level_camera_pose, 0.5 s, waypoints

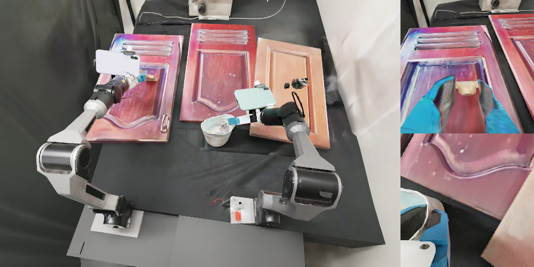R 125 791 489, -42 79 46, 90 28 35, 7. L -258 721 702, 12 52 84, 99 -1 -14, 24. Camera 883, -1 88 48, 100 1 0
R531698372458579546590528535007 L435680425512552584599499486024

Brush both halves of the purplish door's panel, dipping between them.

R531698372458578546590528535005 L436681431512553584599499486000
